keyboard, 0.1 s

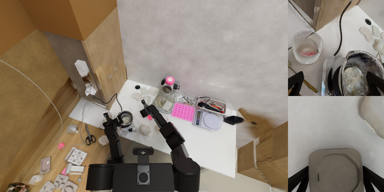R 27 1253 686, -24 91 35, 83 0 57, 80. L -225 1120 546, -1 61 79, 88 -37 30, 99. Camera 1268, 1 82 57, 100 -1 0

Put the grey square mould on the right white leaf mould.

R> a2 r7 s1 x15
